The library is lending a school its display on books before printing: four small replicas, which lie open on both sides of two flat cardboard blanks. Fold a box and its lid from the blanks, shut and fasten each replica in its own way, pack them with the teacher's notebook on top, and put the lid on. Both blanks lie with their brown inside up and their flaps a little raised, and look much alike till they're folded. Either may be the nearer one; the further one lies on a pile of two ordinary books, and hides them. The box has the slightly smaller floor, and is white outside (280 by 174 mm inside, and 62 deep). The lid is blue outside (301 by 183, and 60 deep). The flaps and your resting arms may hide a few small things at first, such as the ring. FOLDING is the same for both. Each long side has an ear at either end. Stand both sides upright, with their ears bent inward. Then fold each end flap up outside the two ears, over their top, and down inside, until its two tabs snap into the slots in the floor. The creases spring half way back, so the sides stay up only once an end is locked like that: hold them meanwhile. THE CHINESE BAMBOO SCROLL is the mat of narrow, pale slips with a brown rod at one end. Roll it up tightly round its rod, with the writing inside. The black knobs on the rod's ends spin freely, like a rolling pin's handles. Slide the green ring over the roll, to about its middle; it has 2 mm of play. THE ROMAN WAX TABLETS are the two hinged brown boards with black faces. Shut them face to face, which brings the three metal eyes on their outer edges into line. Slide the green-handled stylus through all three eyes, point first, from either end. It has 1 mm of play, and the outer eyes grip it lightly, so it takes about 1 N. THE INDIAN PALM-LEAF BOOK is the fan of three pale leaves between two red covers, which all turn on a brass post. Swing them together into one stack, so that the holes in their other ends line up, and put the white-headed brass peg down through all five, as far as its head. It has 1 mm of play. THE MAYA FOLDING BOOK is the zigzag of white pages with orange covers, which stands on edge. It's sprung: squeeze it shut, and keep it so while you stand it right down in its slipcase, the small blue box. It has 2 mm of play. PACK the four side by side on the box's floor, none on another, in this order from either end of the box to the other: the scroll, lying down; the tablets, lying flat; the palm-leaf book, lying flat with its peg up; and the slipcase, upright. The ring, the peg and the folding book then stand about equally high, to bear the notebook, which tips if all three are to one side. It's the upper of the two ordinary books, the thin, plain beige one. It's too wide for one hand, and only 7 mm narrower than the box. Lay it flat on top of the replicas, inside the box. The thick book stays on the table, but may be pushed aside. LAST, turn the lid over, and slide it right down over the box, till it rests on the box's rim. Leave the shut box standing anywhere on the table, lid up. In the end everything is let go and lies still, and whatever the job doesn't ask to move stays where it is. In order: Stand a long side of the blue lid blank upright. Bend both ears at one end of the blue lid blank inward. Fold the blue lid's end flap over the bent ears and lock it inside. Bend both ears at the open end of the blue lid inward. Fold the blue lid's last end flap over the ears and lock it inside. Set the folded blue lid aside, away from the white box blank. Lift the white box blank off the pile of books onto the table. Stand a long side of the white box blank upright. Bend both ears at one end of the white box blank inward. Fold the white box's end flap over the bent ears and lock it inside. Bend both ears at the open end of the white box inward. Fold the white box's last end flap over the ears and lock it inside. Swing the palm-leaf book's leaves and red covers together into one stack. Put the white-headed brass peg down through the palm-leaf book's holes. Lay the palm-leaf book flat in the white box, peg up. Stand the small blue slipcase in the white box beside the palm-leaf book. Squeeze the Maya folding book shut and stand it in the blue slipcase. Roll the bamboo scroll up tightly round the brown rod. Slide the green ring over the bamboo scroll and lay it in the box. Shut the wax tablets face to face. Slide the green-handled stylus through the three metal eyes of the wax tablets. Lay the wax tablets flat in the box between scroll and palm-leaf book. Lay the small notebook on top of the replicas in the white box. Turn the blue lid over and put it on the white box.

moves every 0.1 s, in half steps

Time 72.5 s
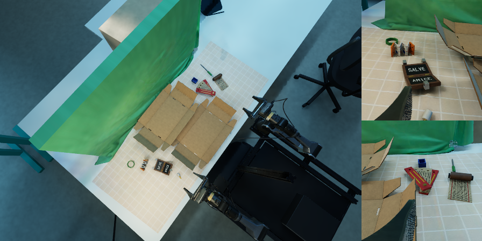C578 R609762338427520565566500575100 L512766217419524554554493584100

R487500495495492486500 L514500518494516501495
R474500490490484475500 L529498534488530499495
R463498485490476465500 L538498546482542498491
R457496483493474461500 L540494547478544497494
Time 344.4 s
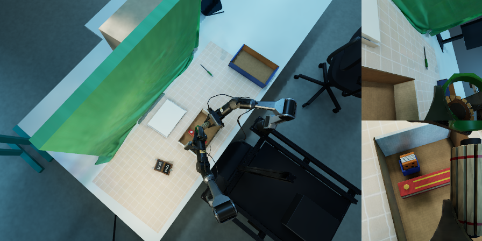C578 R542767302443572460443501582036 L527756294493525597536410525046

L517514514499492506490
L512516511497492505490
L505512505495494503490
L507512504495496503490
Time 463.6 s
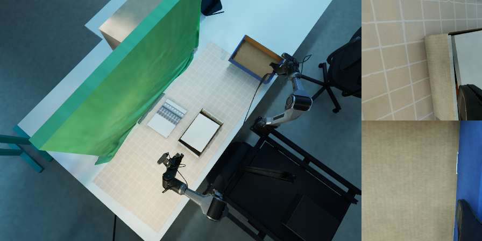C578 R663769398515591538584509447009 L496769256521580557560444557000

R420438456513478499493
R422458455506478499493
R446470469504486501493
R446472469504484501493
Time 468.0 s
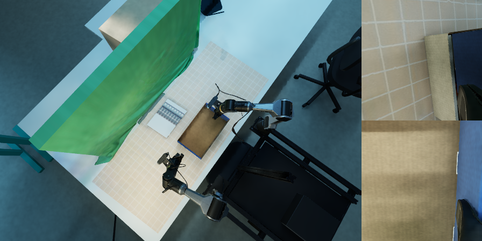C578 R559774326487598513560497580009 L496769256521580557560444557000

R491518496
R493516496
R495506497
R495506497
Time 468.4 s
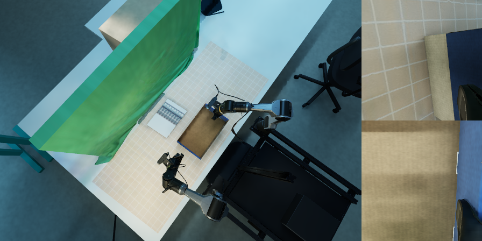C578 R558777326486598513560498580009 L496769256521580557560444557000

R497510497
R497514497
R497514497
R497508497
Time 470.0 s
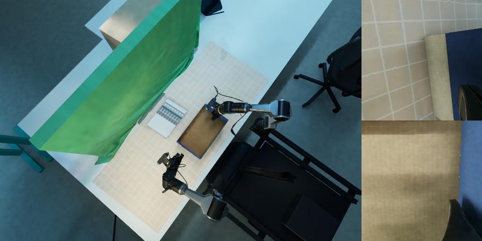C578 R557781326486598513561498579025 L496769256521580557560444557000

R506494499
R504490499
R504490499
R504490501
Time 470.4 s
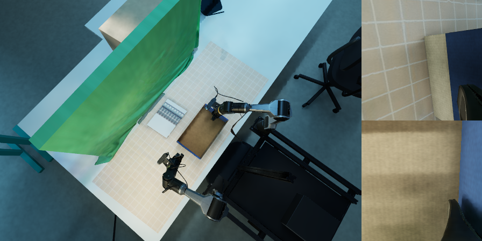C578 R557781326486598513561498579026 L496769256521580557560444557000

R502464500
R502442500
R500424500
R498418500
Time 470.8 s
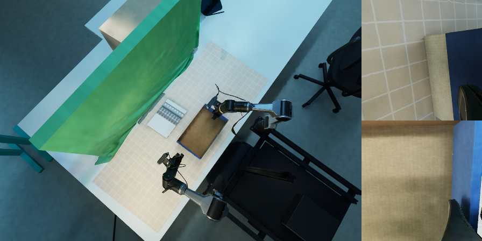C578 R558773326486598513561498579026 L496769256521580557560444557000

R507442514486496505500
R514468528471496509500
R517486539463496516486
R518492545460496519486
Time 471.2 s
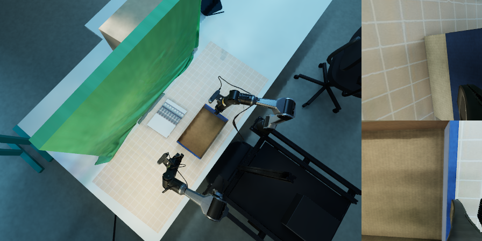C578 R560767330482598499560512579017 L496769256521580557560444557000

R510510537462494522481 L514516510495500495500
R501522529462492522487 L524530518491500487500
R496520518473494516500 L522528518492500490500
R489526510478494513500 L523532516490500489500
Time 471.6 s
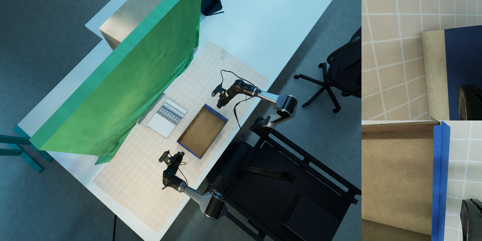C578 R561769334472594480556533576000 L499772258525580555556442559000

R486530505481494512500 L521532513490502491500
R485532503481494512500 L523534514490502489500
R487528503483494510500 L520532511490500491500
R489524504485496511500 L513522505493500496500
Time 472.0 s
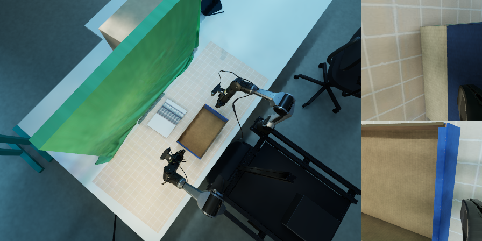C578 R560773334468590469551544574000 L501775261529580552553441561000

R489524504487498511500 L510514500
R489524504487498511500 L507510498
R488524505487498511500 L507510496
R490524506487498511500 L505510495
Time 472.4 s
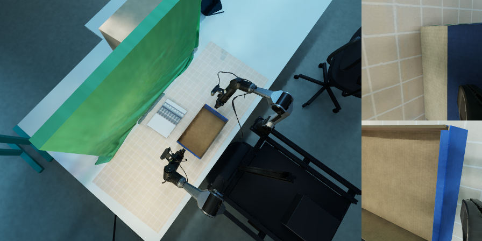C578 R559775333464585462547552571000 L501776261529581551553442562000

R493522504487500509500 L505510495
R495516505492500506500 L505508497
R495512505 L504506499
R497508505 L502502499
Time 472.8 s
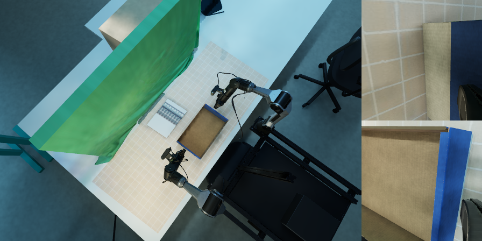C578 R558776333461582459545556570000 L502777261529581550553443562000

R499508506
R499508506
R499508506
R499508506
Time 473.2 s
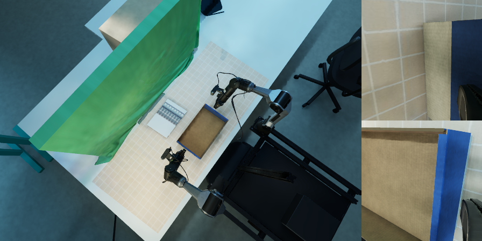C578 R558777334461582459545556569000 L502777261529581550553443562000

R499506504
hold
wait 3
R501508494497500495500 L506508501499500496500
R503516488496500493500 L513516505496500493500
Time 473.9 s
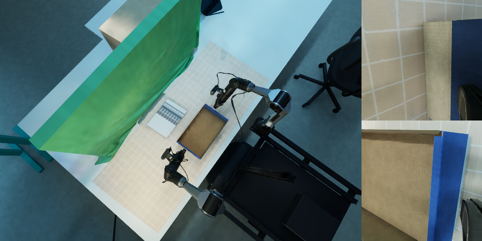C578 R558778334461582458546556569000 L503777261530581550553443562000

R502522484494500490500 L519522507494500490500
R502524482494500490500 L521526507492500490500
R501518486494500490500 L515522506494498492500
R500510490498500493500 L507514504497498495500
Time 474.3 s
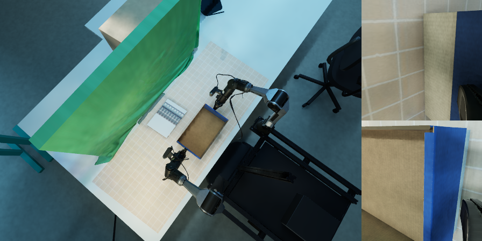C578 R558781333464582456548557567000 L505780262533582547551442564000

R500504492 L501508502
R496500489 L504506507
R493500486 L507506512
R492500484 L511504515
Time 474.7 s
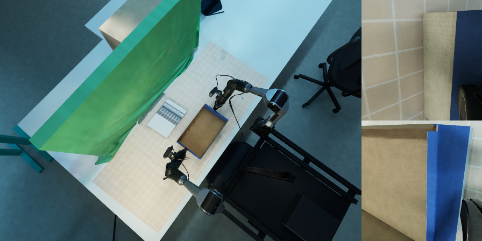C578 R558782332465582456549557566000 L506780262533582547551443564000

R490500483 L513504515
R488498481 L512504517
R490498483 L511504515
R493498488 L507502512
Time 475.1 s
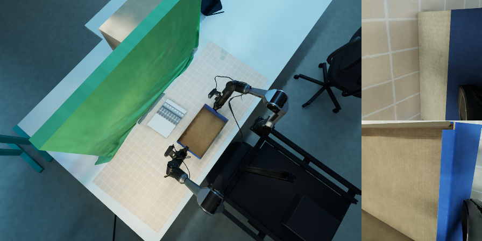C578 R556782330465583456549556567000 L507781264533582547551443564000

R496498493 L504502507
R496498493 L504502507
R498498491 L504502507
R498498493 L506502508
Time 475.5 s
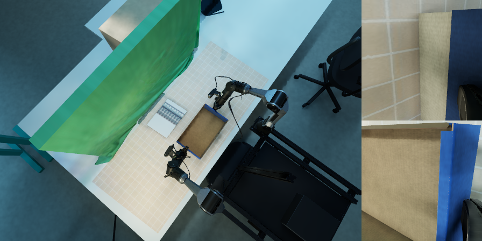C578 R556782330465583456550556566000 L507781264532582547551443565000

R498498493 L507502506
R498496493 L507502506
R498496493 L505500505
R498496493 L505500503
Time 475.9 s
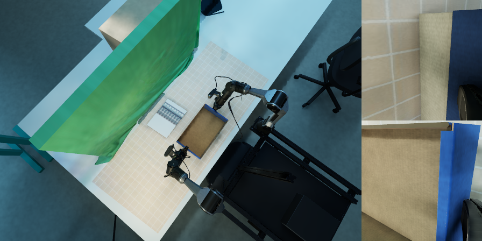C578 R556782330466583457550555567000 L507781264532582547551443565000

R498496493 L505500503
R499496496 L505498503
R499496496 L505498503
R499496496 L505498503
R499498496 L503500503
R499498496 L503500503
R499498496 L503500503
R499498496 L503498503
R499498498 L503498503
L503498503
L503500503
L503500503
L503498503
L503498503
L503498503
R496480499502498507500 L501480504503502503500
R493462502507498512500 L498462508508502508500
R484440508514498520500 L488440514514502518500
R476424513518500527500 L481418520521502526500
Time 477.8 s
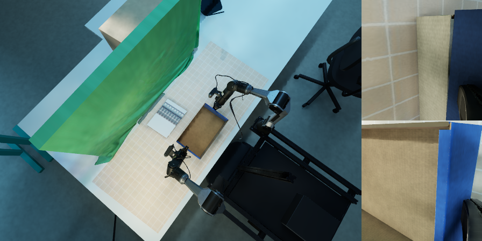C578 R555777330461583460546555570000 L506778265529582549552444564000

R464420520523500532500 L467406527527502533500
R457420527525500535500 L458404531528502536500
R447424531526502537500 L450406535532502538500
R443428532526502537500 L446408536531502540500
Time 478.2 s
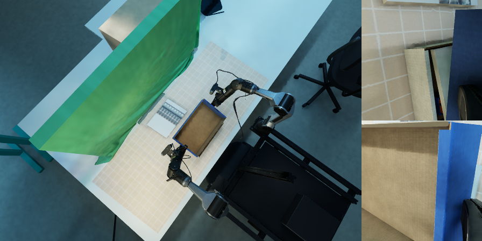C578 R549766334448580470537553577000 L500767269516579559562446557000

R441436533528502540500 L443414540531504540500
R440442537528502540500 L443420542531504540500
R437450538528500538500 L442430544531504540500
R436454542528500538500 L442438544531504540500
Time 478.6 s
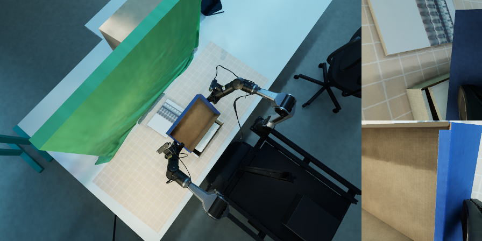C578 R539757340432571482527547584000 L490759275501571570572451549000

R434462546528500538500 L437446549531504540500
R429472549527500535500 L435452550529504540500
R425488554525502533500 L434466554527504535500
R428500553522502528500 L436476554523504532500
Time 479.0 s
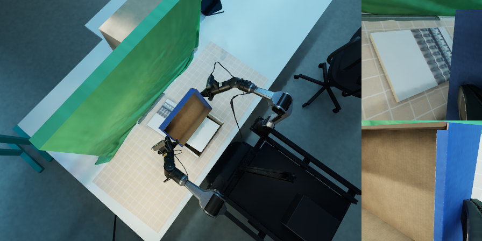C578 R530753347421560490519540589000 L480755282489561579579458544000

R449506539516500518500 L455482541517506525500
R462518530512500511500 L468494531512506519500
R469526526508498508500 L477500525509506514500
R472532524509500506500 L480504524507506514500
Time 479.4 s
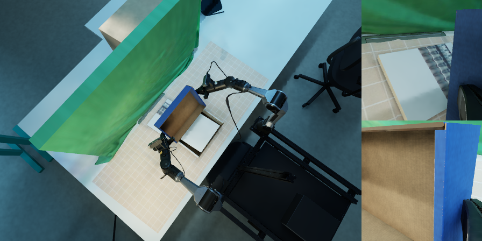C578 R521755352415552494516536592000 L472758288483554583582462542000

R479528520507500504500 L487500521507506512500
R486524515 L491496519505508512500
R491522512 L496494516504508509500
R491522512 L499494514502508509500
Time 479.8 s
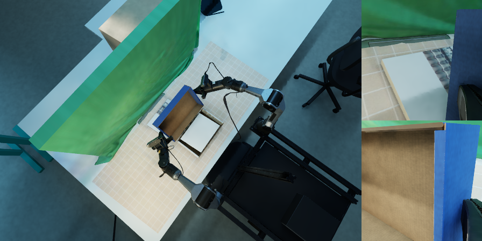C578 R519759354414551495516535592000 L469762289482552583583463541000

R491522510 L499492512502508509500
R493522511504498501500 L499492512502508509500
R493522511 L499492512504508509500
R496518509 L501490513504508509500
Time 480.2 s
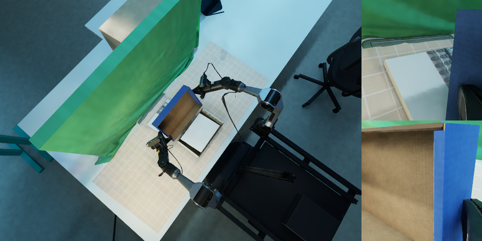C578 R517761355414550495515535593000 L468764290481552583583463542000

R500516508 L505484512502508507500
R502510507 L508482508502508507500
R502508507 L511480507502508507500
R503508505 L511480507502510507500
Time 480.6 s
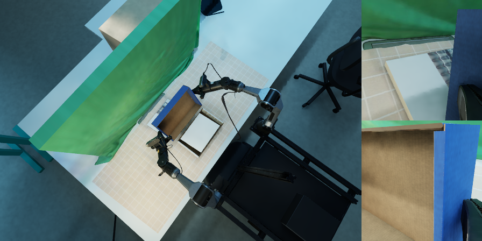C578 R517762355413550495515535593000 L467764291481551584583464542000

R503508505 L511480507501510506500
R503506505 L511482507501508504500
R503506505 L511486505501508504500
R503504503 L509490504501506502500
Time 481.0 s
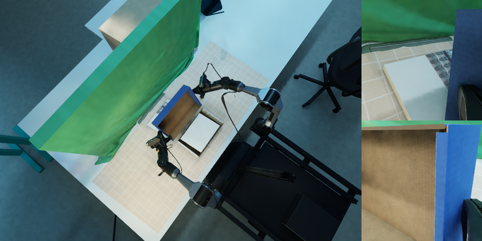C578 R517762356414550495515534593000 L468763291482550584585465539000

L508492502
L504492501
L502494500
hold
